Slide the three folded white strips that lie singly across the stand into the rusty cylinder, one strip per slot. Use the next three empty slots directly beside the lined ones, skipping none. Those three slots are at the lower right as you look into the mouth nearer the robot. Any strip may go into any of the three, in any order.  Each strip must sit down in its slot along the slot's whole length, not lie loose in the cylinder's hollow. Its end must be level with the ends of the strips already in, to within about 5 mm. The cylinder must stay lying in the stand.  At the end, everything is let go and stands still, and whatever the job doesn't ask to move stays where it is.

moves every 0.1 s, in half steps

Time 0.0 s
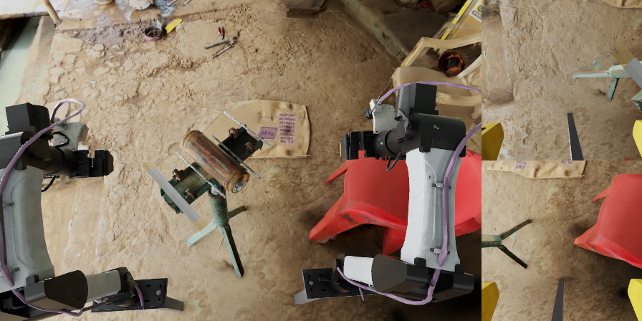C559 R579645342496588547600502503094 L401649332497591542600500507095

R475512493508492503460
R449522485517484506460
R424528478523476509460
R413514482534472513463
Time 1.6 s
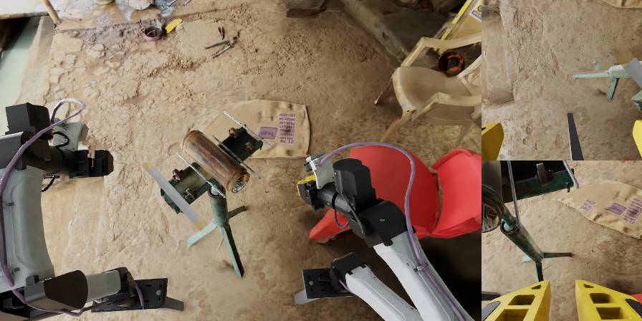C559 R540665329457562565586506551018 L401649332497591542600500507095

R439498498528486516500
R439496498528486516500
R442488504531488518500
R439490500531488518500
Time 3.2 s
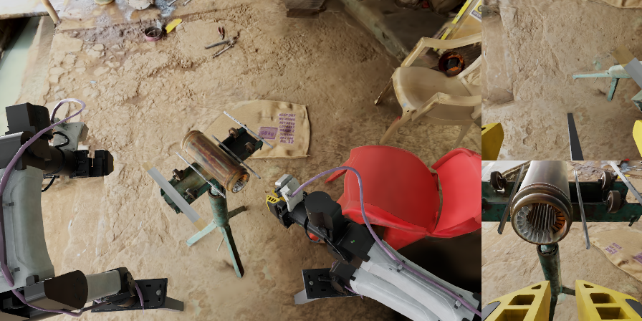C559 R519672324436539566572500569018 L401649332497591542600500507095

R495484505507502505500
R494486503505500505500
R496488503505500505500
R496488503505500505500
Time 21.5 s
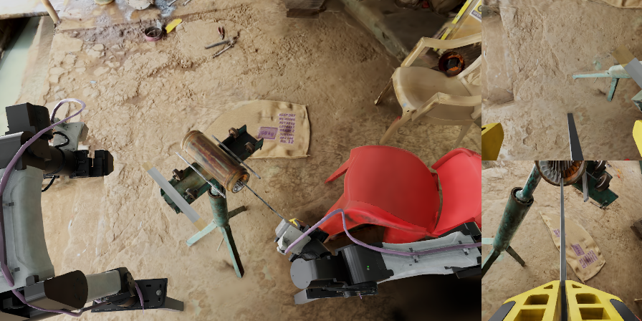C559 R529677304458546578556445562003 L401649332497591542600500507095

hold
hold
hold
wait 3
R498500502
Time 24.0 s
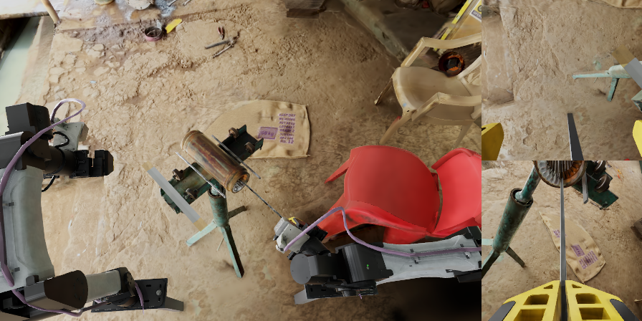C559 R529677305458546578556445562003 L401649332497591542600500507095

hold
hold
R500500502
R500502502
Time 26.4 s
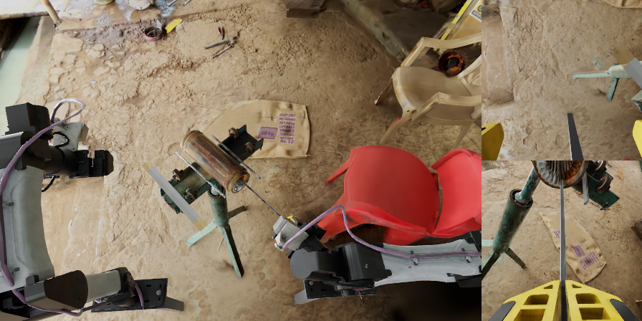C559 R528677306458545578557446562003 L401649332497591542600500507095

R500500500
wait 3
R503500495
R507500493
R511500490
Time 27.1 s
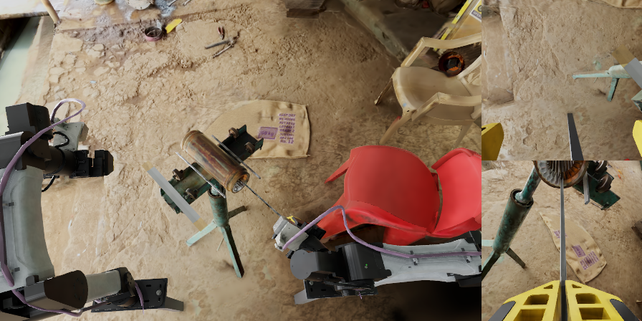C559 R528677306457545578557446562003 L401649332497591542600500507095

R513500490
R511498494
R508498497
R504498499
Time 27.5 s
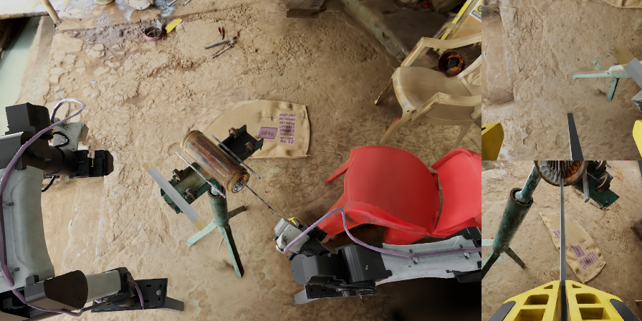C559 R529678305458545579557446562003 L401649332497591542600500507095

R504498501
R502498502
hold
R500498502
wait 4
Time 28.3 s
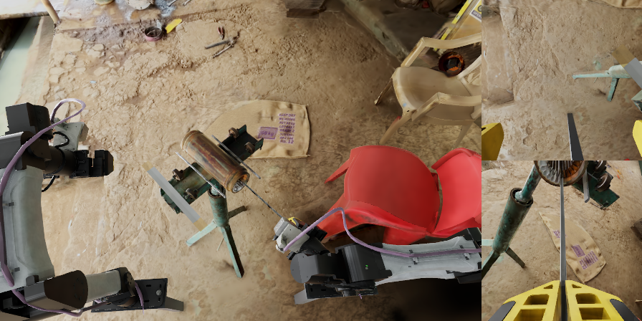C559 R529678306458545579557446562003 L401649332497591542600500507095

hold
R500498502
hold
hold
R500498502
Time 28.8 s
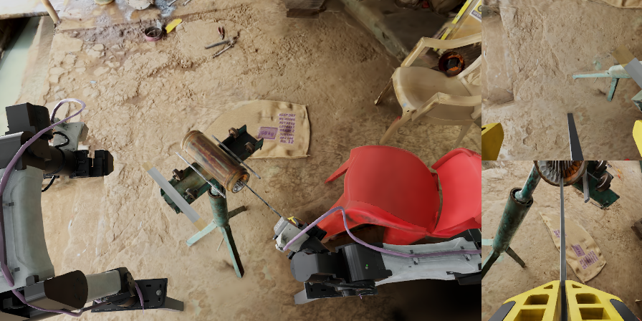C559 R529677306458546578557446562003 L401649332497591542600500507095

hold
R498500502
hold
hold
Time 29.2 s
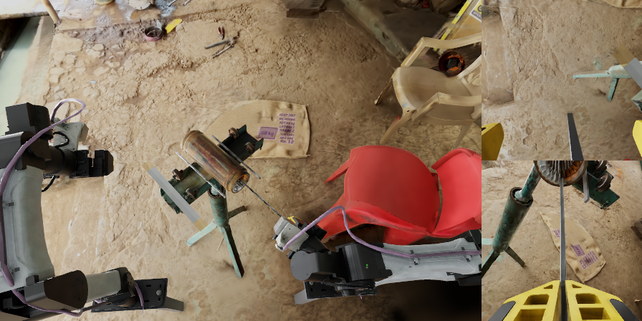C559 R529677306458546578556445562003 L401649332497591542600500507095

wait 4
R498500502
hold
R498500502
R498500502
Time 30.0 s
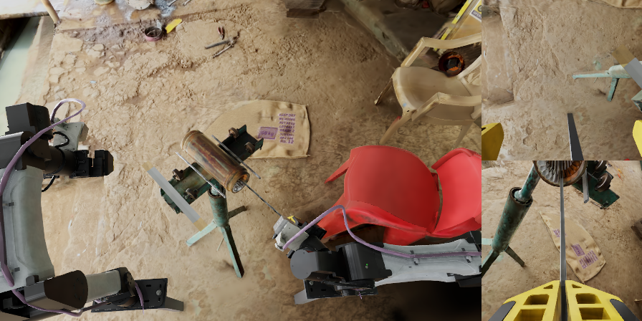C559 R529677306458546578556445562003 L401649332497591542600500507095

hold
hold
hold
hold
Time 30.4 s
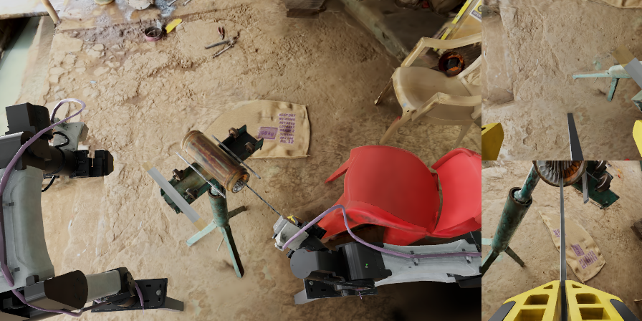C559 R528677306458546578556445562003 L401649332497591542600500507095

R498502500
hold
R498500500
R498500502
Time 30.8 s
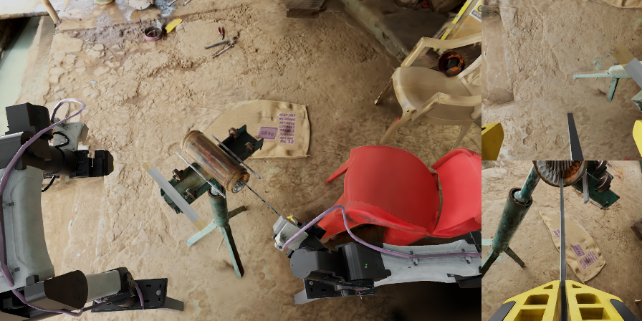C559 R528677307458546578556445562003 L401649332497591542600500507095

hold
R498502502
hold
hold
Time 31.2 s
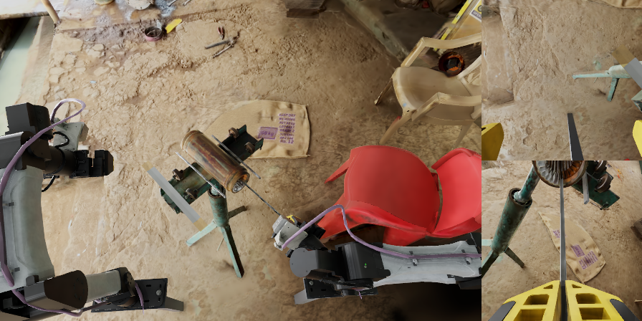C559 R528678307458545579556445562003 L401649332497591542600500507095

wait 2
R498500500
hold
R498500500
R496500503
R496502503
R496502503
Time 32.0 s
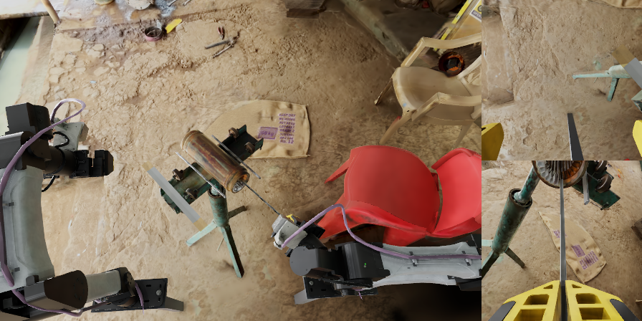C559 R528678307458546578557446562003 L401649332497591542600500507095

R496502503
R496500503
hold
hold
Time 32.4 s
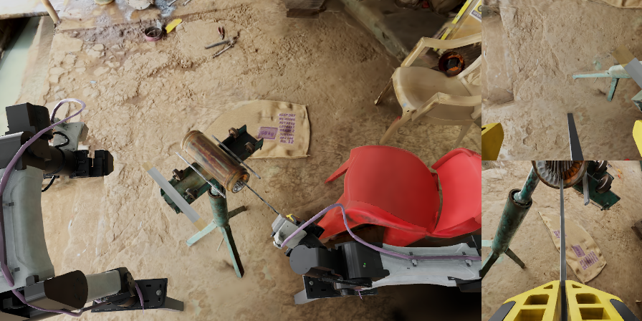C559 R528678308458546578557446562003 L401649332497591542600500507095

hold
hold
R498502500500500502509
R498502502
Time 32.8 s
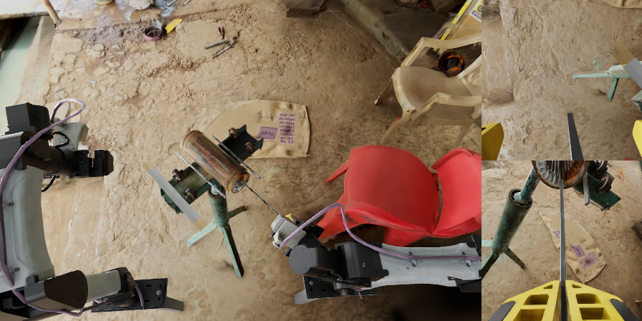C559 R527678308458546578557446562003 L401649332497591542600500507095

R497502505
R495502507
R493502509
R491502509
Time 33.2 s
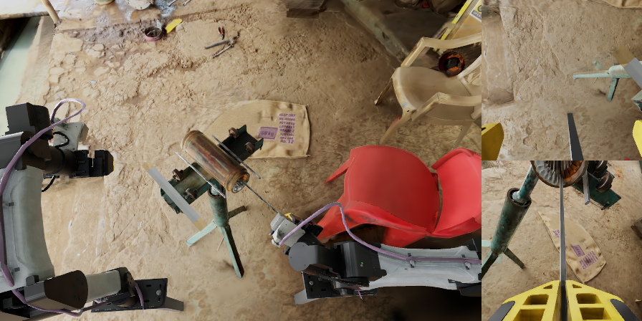C559 R527679309458546579557446562004 L401649332497591542600500507095

R489502512
R487502512
R487500510
R487498510
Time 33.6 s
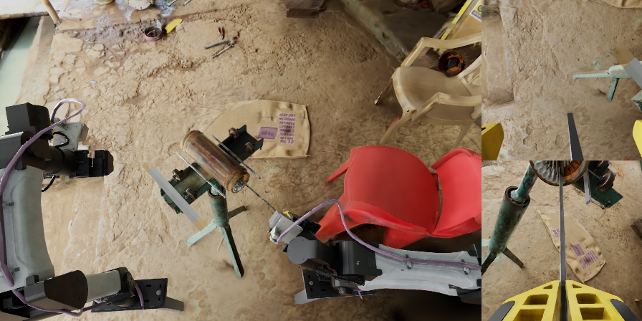C559 R526680311459546579557445562004 L401649332497591542600500507095

R485498510
R487498508
R485498508
R485498510501496504500
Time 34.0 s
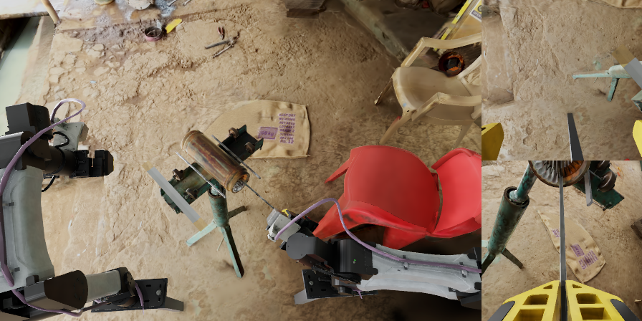C559 R525681313459546579556445562004 L401649332497591542600500507095

R487498508501496506500
R485496508501496506500
R483496508503496506500
R485494508
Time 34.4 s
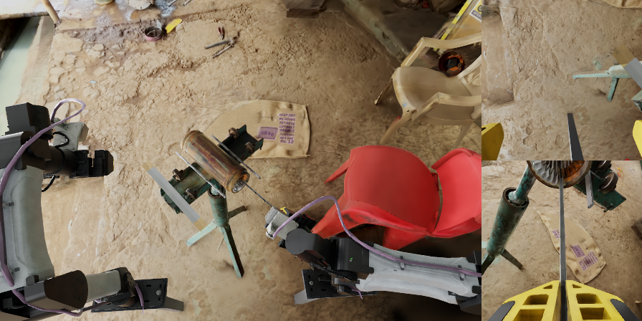C559 R524682314459546579556445562004 L401649332497591542600500507095

R486494504
R488492502
R490492499
R492492499
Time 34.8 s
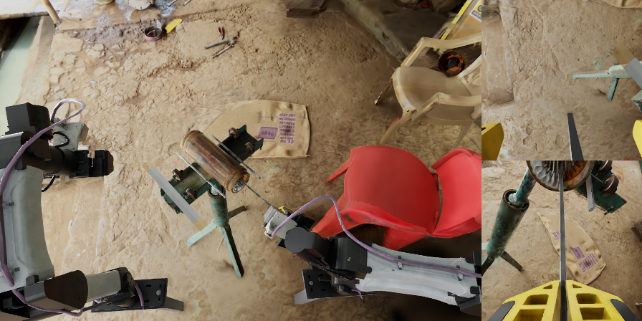C559 R523682315458545579556445562004 L401649332497591542600500507095

R494492499
R494494499
R496494499
R496494501
R496496501
R496496501
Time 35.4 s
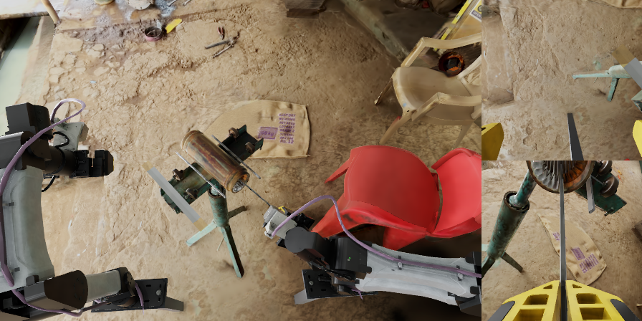C559 R523681315458545578556445562004 L401649332497591542600500507095

R496496501
R498496500
R498496500
R498496500
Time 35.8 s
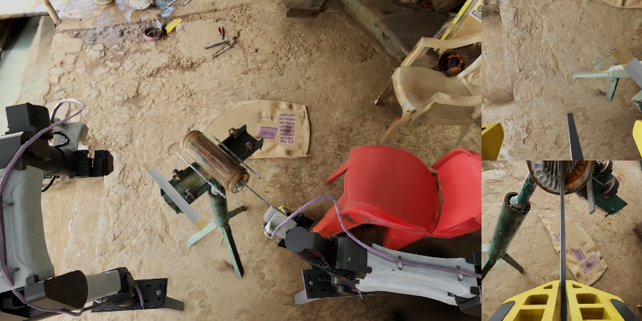C559 R523681315457545578556446562004 L401649332497591542600500507095

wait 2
R498496502
R496494503
R495494505
R493492507
R489494510
R487494512500502500500
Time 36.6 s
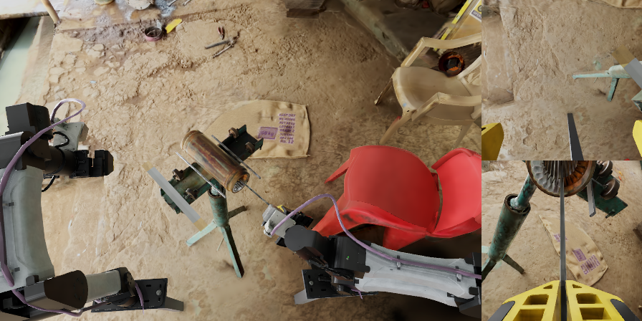C559 R522681315457545578557446562004 L401649332497591542600500507095

R487494512
R487494512
R489494512
R489492512
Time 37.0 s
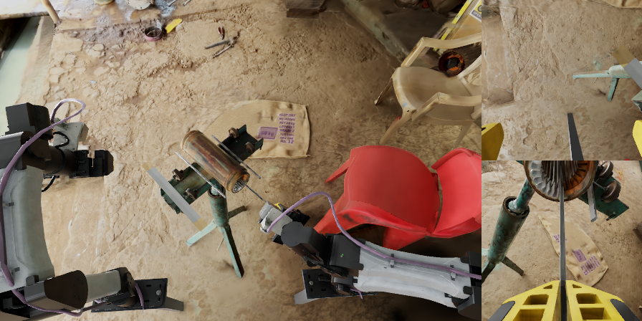C559 R520682317457545578557446562004 L401649332497591542600500507095

R489492512
R489492510
R489492510
R489492510498500498500
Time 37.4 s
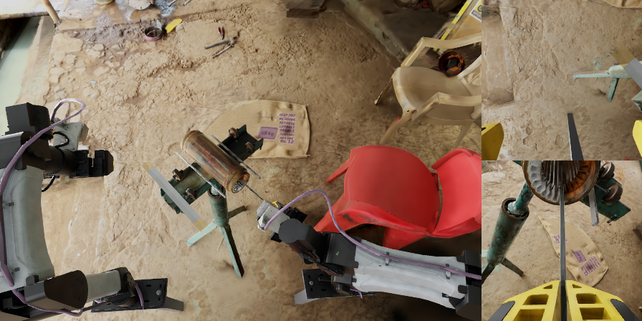C559 R519682319457545578557446562004 L401649332497591542600500507095

R489492512
R489492512
R489492510
R489492510
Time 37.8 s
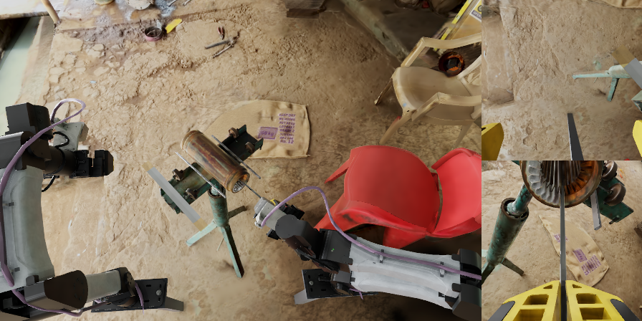C559 R517683321458546578557446562004 L401649332497591542600500507095

R489492510
R489494510
R489494510
R487494512
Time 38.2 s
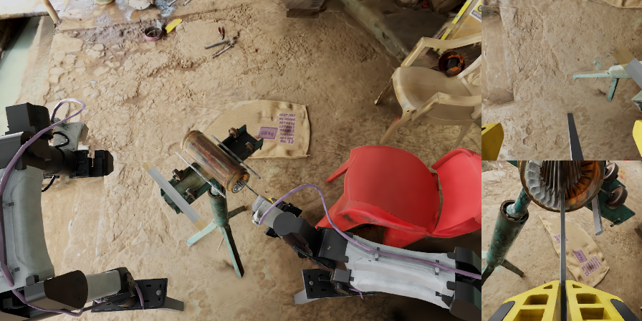C559 R516683322458546578557446563004 L401649332497591542600500507095

R489496510
R493498505
R496498503
hold
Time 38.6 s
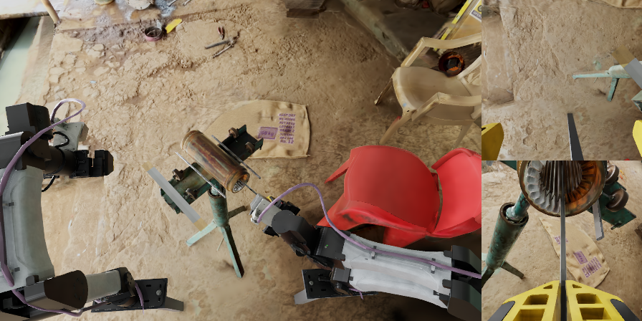C559 R515683323457546578557447563004 L401649332497591542600500507095

hold
hold
R500500500499502494500
R498500502499502494500
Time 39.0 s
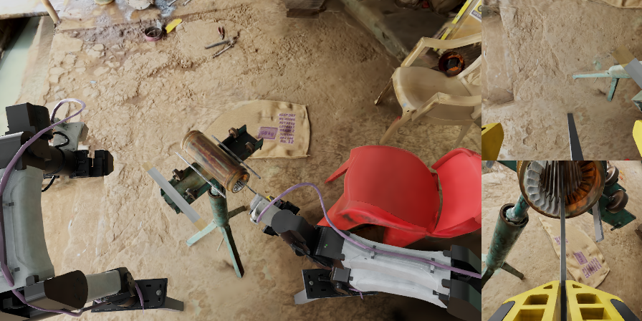C559 R514683323457546578557447562004 L401649332497591542600500507095

R498498502
R501498506
R501498506
R499500506
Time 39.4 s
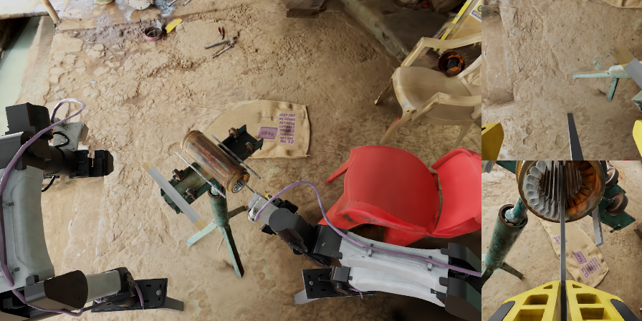C559 R514682324458546578557446562004 L401649332497591542600500507095

R497500506
R497500506
R495498507
R493498509
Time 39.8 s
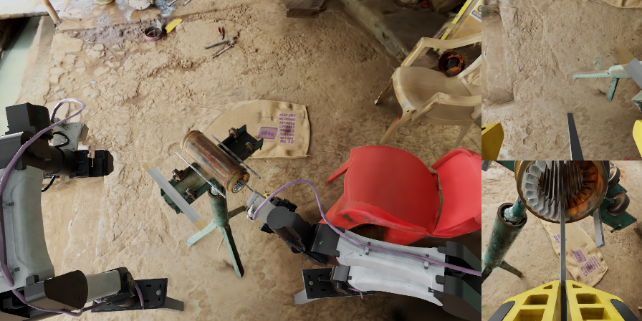C559 R513683325459547578556445562004 L401649332497591542600500507095

R493498509
R493498509498500500500
R493496507
R491496507
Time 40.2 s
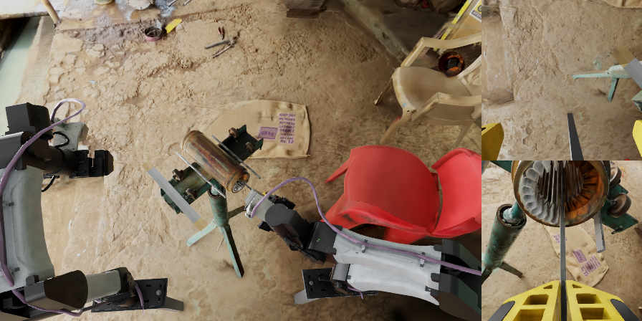C559 R512683326459548578556446563004 L401649332497591542600500507095

R491498507
R491498509
R493498509
R493496507
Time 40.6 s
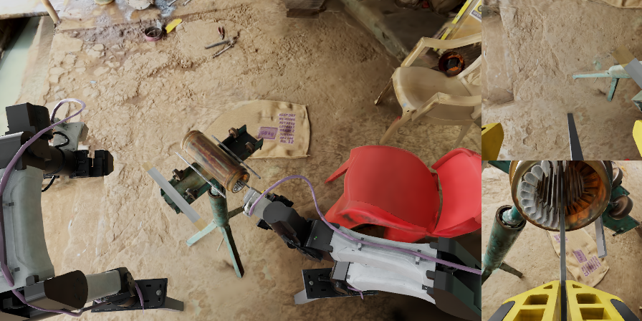C559 R511683327459548578556446563004 L401649332497591542600500507095

R491496507
R491496507
R491496509
R491496509
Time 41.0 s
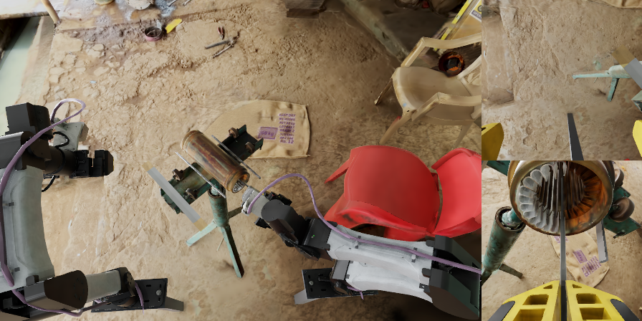C559 R510683328459548578556446563004 L401649332497591542600500507095

R491496509
R491496509
R491496507
R491498507
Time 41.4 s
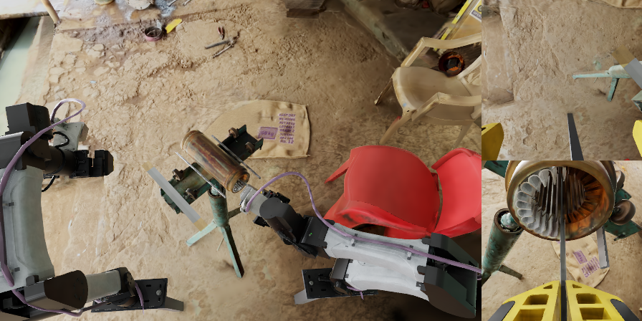C559 R509683330459548578556446563004 L401649332497591542600500507095

R491500507
R493500505
R495498505
R496498503
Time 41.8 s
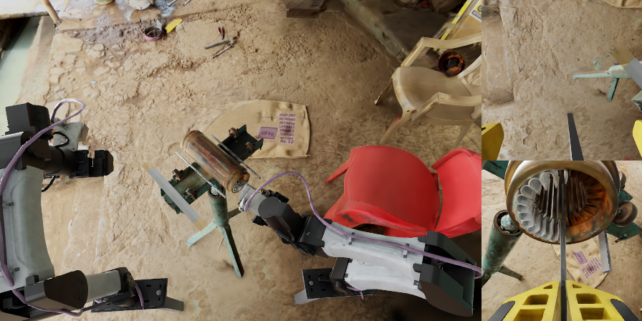C559 R508684330459548578556446563004 L401649332497591542600500507095

R498498502
hold
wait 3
R498498500500498500520
R498498500500498498520
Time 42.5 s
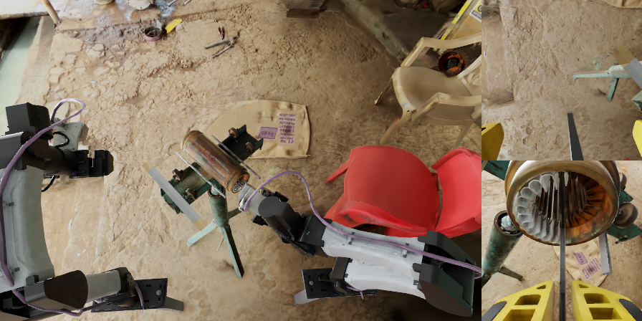C559 R508683330458548577556446563017 L401649332497591542600500507095

R500498500500500498512
hold
R504504499
R504506499
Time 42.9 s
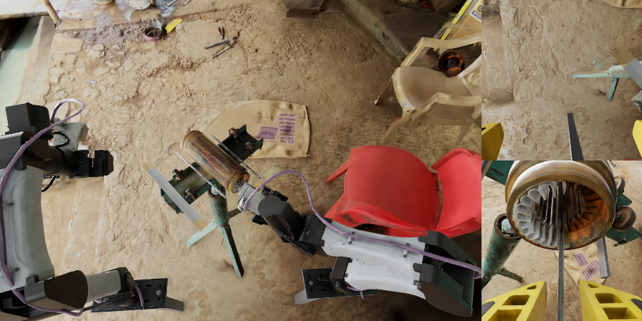C559 R508683331458547577556446563023 L401649332497591542600500507095

R506506497
R509504495
R520502483507496505500
R532500471514490514500
R540500464519486520500
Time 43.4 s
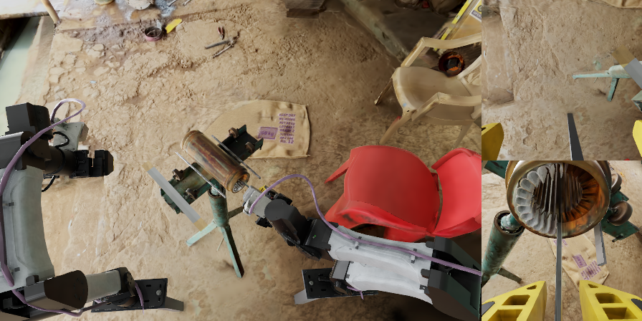C559 R512683328456544578556446562023 L401649332497591542600500507095

R534498467519484520500
R517492475517484518500
R511492478514484516500
R509496481512486514500
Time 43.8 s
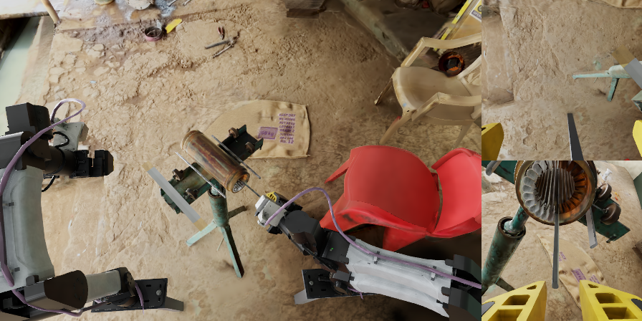C559 R516682325448535578557445562023 L401649332497591542600500507095

R510500483510488511500
R510502483510490511500
R510504485509490509500
R508506487507492507500
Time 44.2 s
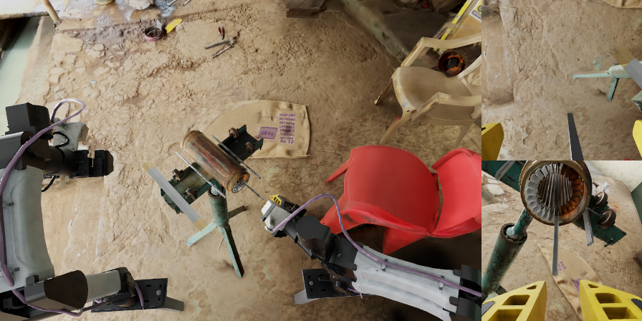C559 R518682322443528577557446561023 L401649332497591542600500507095

R507504489505494505476
R503504490503494504476
R503508492502496502492
R503514492
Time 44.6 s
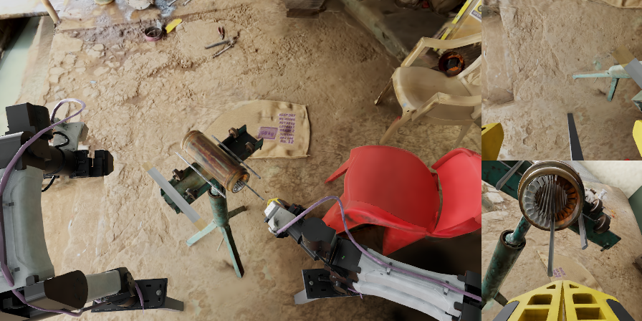C559 R519679321441524577558446561000 L401649332497591542600500507095

R501518494
R501516494
R501516496
R501516496
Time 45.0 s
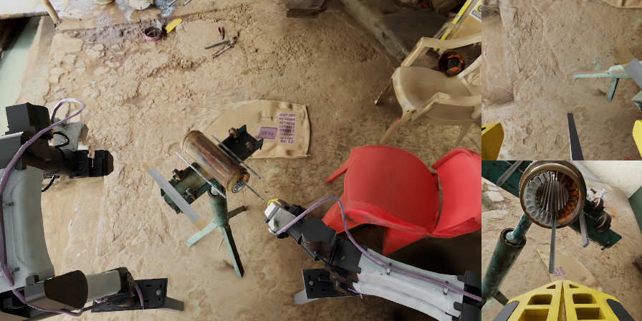C559 R519680321441524577558446561000 L401649332497591542600500507095

R501512496
R499502496
R498496498
R498494498
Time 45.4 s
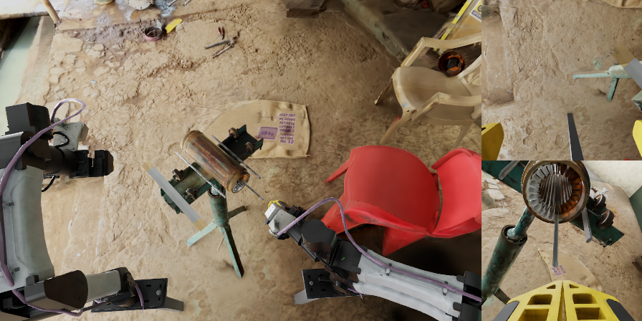C559 R519682321441525577557445561000 L401649332497591542600500507095

hold
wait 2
R496502501
R494502501
R490504501
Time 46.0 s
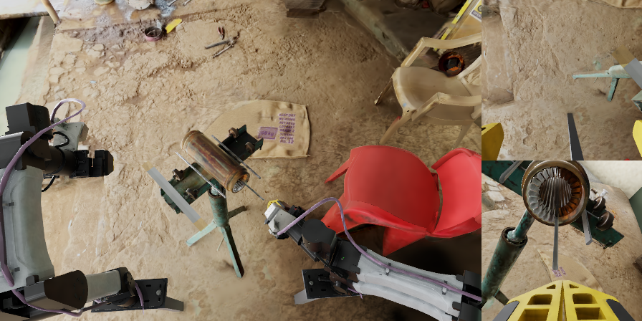C559 R519682321441524577557445561000 L401649332497591542600500507095

R490504501
R490502503
R491500505
R491498507
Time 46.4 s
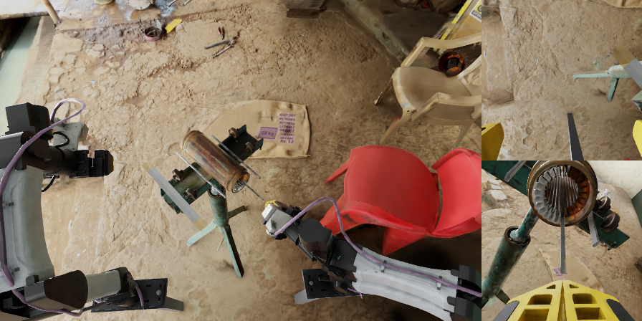C559 R517683321440525576556445562000 L401649332497591542600500507095

R491496507
R495494505
R497492505
R499492504
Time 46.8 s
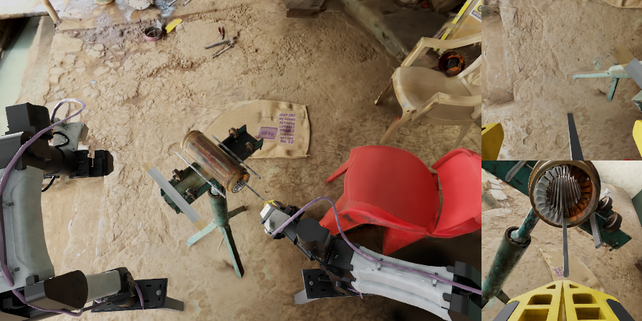C559 R516683321440525576556445562000 L401649332497591542600500507095

R501494504
R501494504
R501496504
R500496502
R500496502
R500494502
R500494502
R498496502
R498496500
R498494500
